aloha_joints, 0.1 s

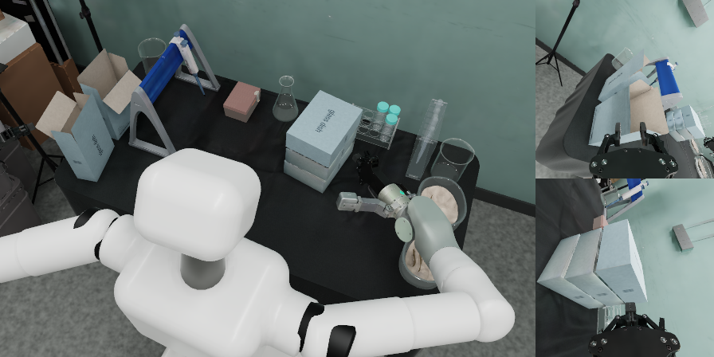R joints 75 55 -112 -82 -3 -24 -22, 553 -130 181, 62 77 -15, 29 -4 96, 0. L joints 66 53 -69 -63 -77 49 -62, 232 685 240, 91 -19 -38, 16 -69 71, 32. Camera -250 -233 1255, 50 23 -83, 42 -91 0
[1.147, 0.933, -1.211, -1.093, -1.348, 0.859, -1.082, 0.46, 1.310, 0.963, -1.947, -1.424, -0.051, -0.423, -0.381, 0.00]

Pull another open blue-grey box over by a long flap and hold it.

[1.099, 0.949, -1.171, -1.101, -1.369, 0.858, -1.033, 0.44, 1.310, 0.963, -1.947, -1.424, -0.051, -0.423, -0.381, 0.00]
